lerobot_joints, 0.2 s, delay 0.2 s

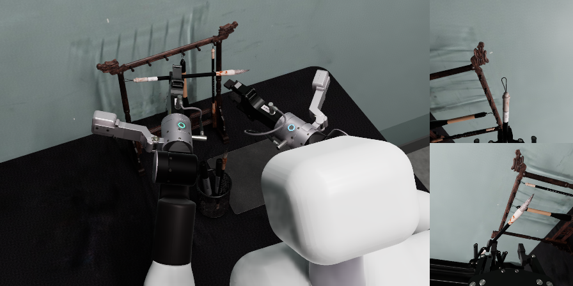R joints 22 32 -32 -127 110 -16 -39, 513 -70 360, 92 39 -4, 6 -23 -97, 35. L joints -25 1 20 -111 -85 0 48, 583 39 376, 96 -28 -6, 0 -24 97, 8. Camera -249 264 1179, 60 -23 -76, -36 -93 -1
{"right_j1.pos": 21.7, "right_j2.pos": 32.1, "right_j3.pos": -32.0, "right_j4.pos": -126.8, "right_j5.pos": 109.9, "right_j6.pos": -16.0, "right_j7.pos": -39.0, "right_grip.pos": 52, "left_j1.pos": -24.5, "left_j2.pos": 0.9, "left_j3.pos": 20.2, "left_j4.pos": -111.5, "left_j5.pos": -84.5, "left_j6.pos": 0.2, "left_j7.pos": 48.5, "left_grip.pos": 11}

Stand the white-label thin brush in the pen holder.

{"right_j1.pos": 22.1, "right_j2.pos": 27.1, "right_j3.pos": -29.9, "right_j4.pos": -125.2, "right_j5.pos": 112.2, "right_j6.pos": -17.8, "right_j7.pos": -39.1, "right_grip.pos": 52, "left_j1.pos": -24.3, "left_j2.pos": 2.3, "left_j3.pos": 23.5, "left_j4.pos": -111.8, "left_j5.pos": -89.6, "left_j6.pos": -8.2, "left_j7.pos": 45.8, "left_grip.pos": 0}
